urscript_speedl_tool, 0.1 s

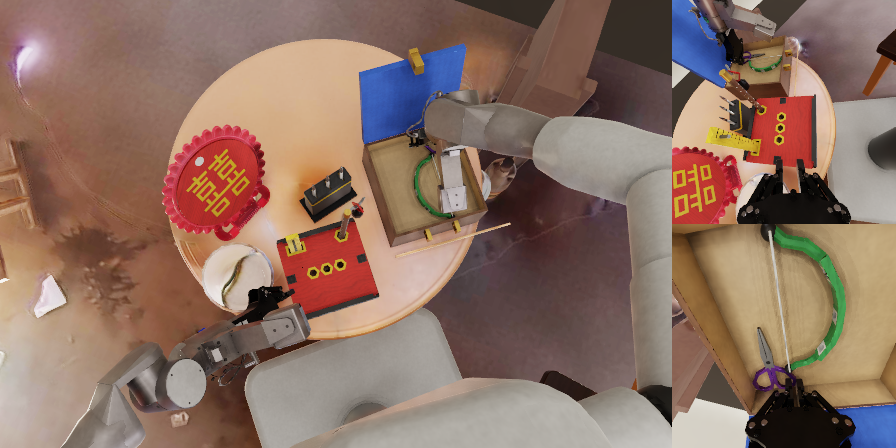R 176 1104 434, -4 97 26, -99 0 -14, 5. L -71 967 108, 55 70 45, 38 27 -88, 18. Camera 1176, 0 97 24, 100 0 0

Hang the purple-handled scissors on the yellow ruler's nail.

speedl(in_tool([-0.011, -0.001, -0.100, 0.00, 0.00, 0.00]), a=5) # right
rq_move(255) # right
speedl(in_tool([0.072, 0.007, 0.058, -0.11, 0.23, -0.56]), a=5) # left
rq_move(191) # left
